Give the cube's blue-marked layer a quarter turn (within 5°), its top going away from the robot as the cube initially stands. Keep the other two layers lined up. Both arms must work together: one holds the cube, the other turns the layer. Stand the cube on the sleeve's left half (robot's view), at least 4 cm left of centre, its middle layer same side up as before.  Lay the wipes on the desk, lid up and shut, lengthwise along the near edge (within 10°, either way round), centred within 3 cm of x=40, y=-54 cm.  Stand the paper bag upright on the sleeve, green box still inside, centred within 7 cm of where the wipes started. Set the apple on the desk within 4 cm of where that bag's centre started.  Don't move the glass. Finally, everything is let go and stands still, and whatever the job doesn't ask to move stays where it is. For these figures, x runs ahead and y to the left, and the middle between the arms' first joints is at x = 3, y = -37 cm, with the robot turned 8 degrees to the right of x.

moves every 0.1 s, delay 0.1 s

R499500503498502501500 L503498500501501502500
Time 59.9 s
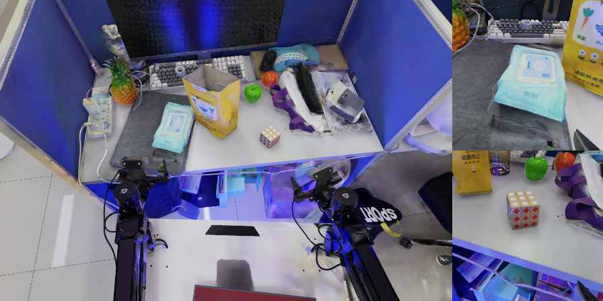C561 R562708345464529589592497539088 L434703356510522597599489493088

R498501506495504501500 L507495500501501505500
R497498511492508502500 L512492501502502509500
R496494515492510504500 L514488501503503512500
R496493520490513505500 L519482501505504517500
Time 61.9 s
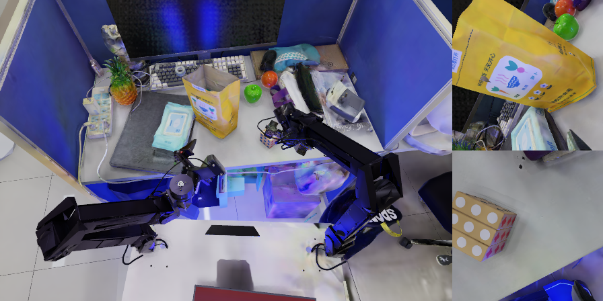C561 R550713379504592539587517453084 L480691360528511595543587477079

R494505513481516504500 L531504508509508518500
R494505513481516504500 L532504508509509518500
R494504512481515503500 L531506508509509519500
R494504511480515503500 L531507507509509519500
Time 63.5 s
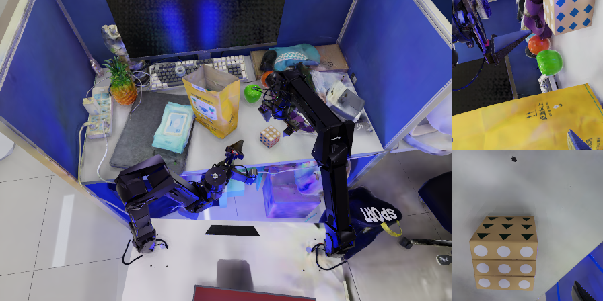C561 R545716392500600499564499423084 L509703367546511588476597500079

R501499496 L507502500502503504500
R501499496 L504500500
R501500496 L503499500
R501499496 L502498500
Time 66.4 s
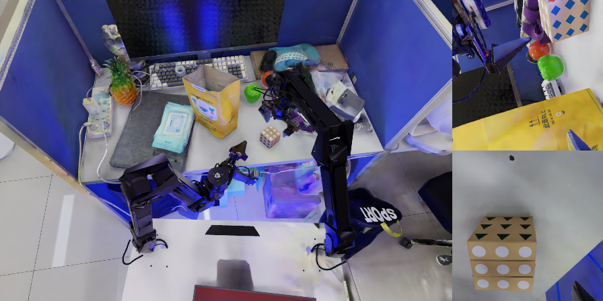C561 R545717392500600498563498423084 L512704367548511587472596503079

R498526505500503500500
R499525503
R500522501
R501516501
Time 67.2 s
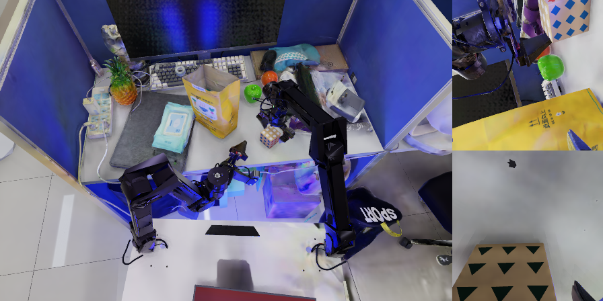C561 R544730394500600498561499421084 L512704367548511587472596503079

R501501499500500500460
R501500499500500500460
R501499499499500500460
R501499499499500500460
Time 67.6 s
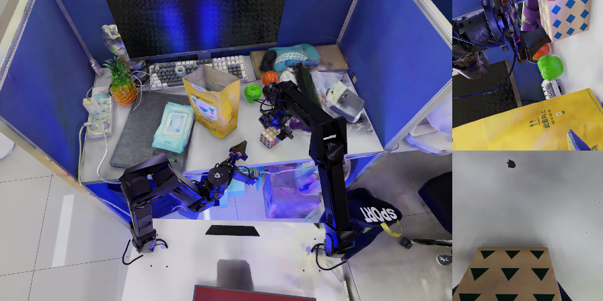C561 R544731394500600498561499421057 L512704367548511587472596503079

R501499499499501500460
R500494498
R499489497
R497481494
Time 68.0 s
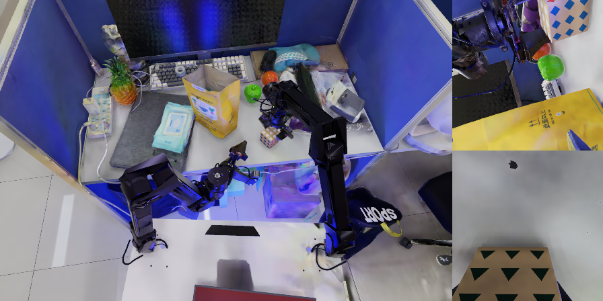C561 R544730394500600498561499421057 L512704367548511587472596503079

R495475492500500501490
R482465481501497508490
R470458473502495515490
R461457466503494520490
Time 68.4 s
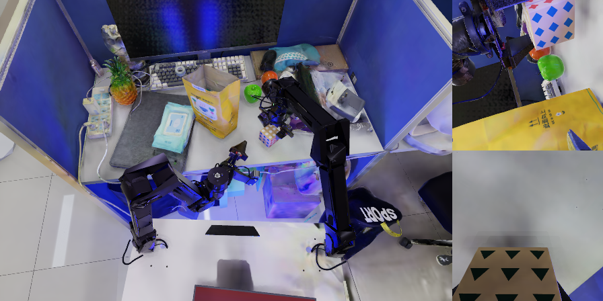C561 R541722390496600499562502422057 L512704367548511587472596503079

R458460466503494522490
R473474479502496514490
R487487493501499507490
R498497500
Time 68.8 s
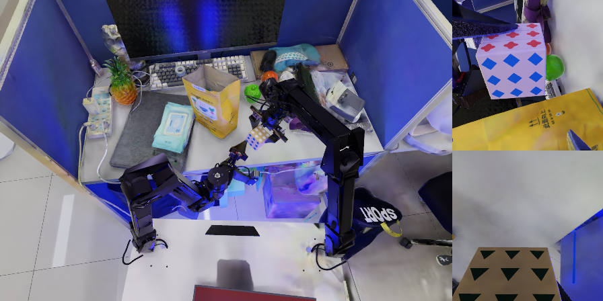C561 R528710381475597501566518427057 L512704367548511587472596503079

hold
R500498499
R499498499
R499498500
R499497500
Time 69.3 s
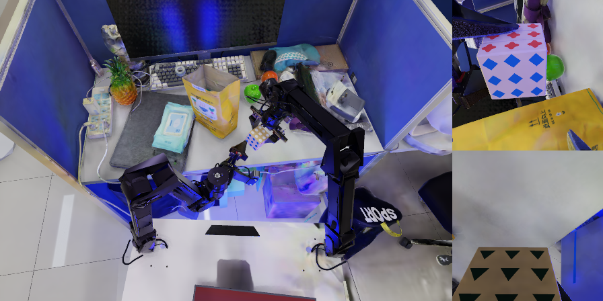C561 R528710381475597501565518426057 L512704367548511587472596503079

R499497500
R499497500
R499497500
R499497500
R499497500
R500498500
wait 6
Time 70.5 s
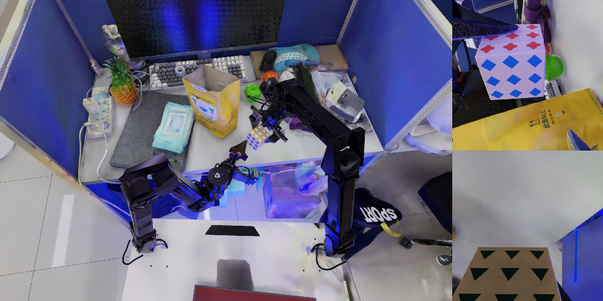C561 R528710381475597501565518426057 L512704367548511587472596503079

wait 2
L505502504
L509504508500499500500
L514506512
L514506513
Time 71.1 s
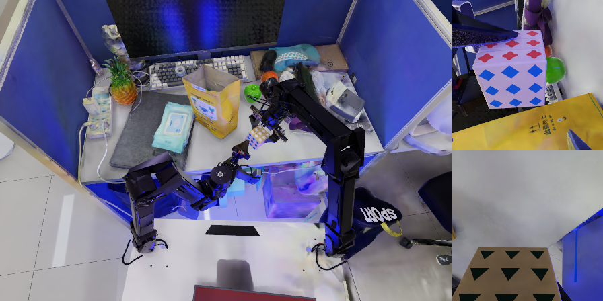C561 R528710381474597501565518426057 L515704368548511587472596503079

L511505511
L508505509
L507505508
L507505507
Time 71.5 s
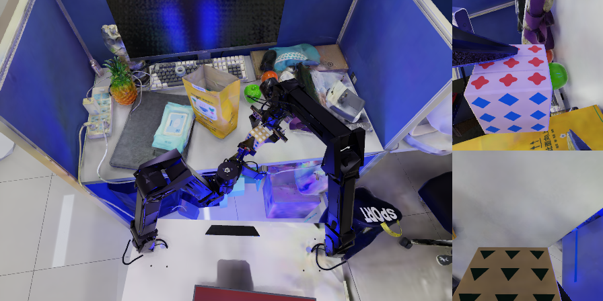C561 R528710381474597501565518426057 L519705372548510587472596503079

L506504506
L505504505
L505505505
L504505504
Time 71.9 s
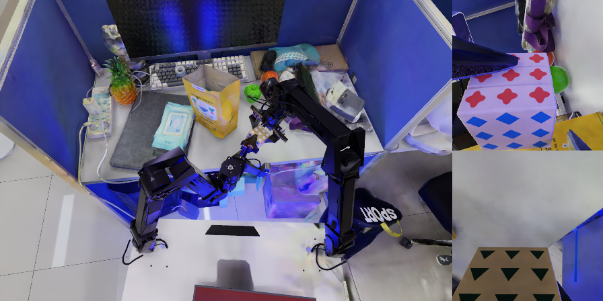C561 R528710381474597501565518426057 L521706375548510587473596503079

L503504503
L502503503
L501503502499500501460
L500503501499500501460
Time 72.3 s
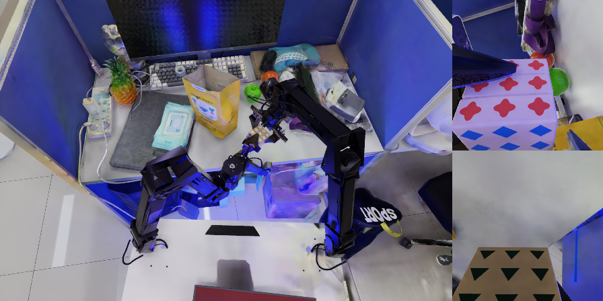C561 R528710381474597501565518426057 L523706376548511587472596503072

L500503500499500501460
L500502500499500501460
L500502500499500501460
L500503500499500501460
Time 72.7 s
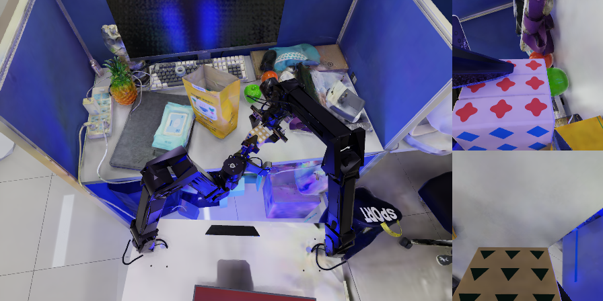C561 R528710381474597501565518426057 L523707376548511587472596503057

L500503500496499497490
L500503500493498494490
L499503500488497489490
L498503500485496486490
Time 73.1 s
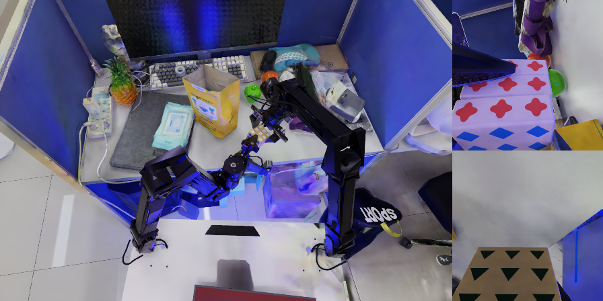C561 R528710381474597502565518426057 L523707376547513587477597498057

L498504500483495484490
L498504500483495484490
L498504500483495484490
L498503499483495484490
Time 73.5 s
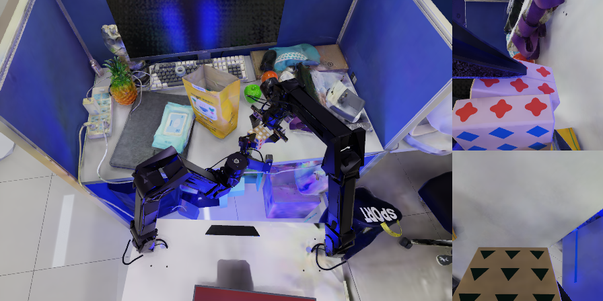C561 R528710381474597502565518426057 L523707376546522586495597478057

L498503499482495483490
L498504499482495483490
L499504499483495483490
L499503499483495483490
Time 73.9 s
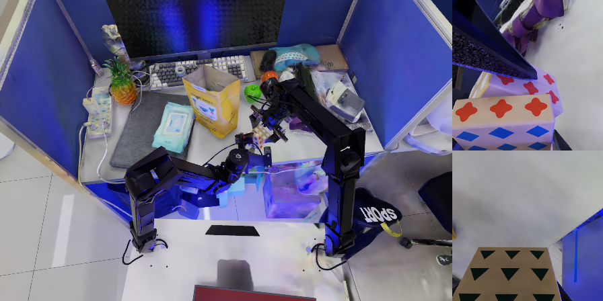C561 R528710381474597501565518426057 L523707376547530583515590459057

L498503499483495484490
L498503499482495484490
L499503499482495483490
L499503499482495483490
